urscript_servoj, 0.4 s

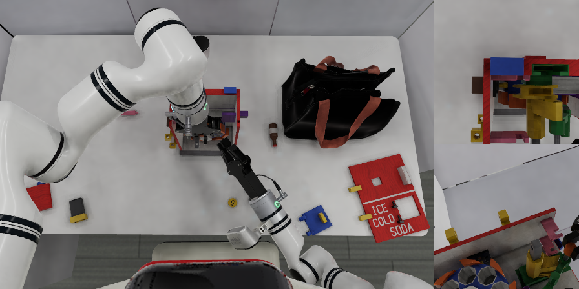R joints 1 118 -160 -45 41 -69 273, 329 -27 164, 82 56 12, 6 -29 96, 17. L joints -80 -104 106 63 115 105 -239, 342 23 217, -3 -7 -100, -1 -100 7, 11. Camera 147 -11 866, 25 0 -97, -1 -100 0
servoj([0.0229, 2.0665, -2.7920, -0.7888, 0.7203, -1.2086, 4.7717]) # right
rq_move(181) # right
servoj([-1.3904, -1.8204, 1.8578, 1.1068, 2.0085, 1.8249, -4.1721]) # left
rq_move(207) # left

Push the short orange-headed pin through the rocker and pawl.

rq_move(185) # right
servoj([-1.3435, -1.8012, 1.8442, 1.1641, 1.9998, 1.8185, -4.1589]) # left
rq_move(255) # left
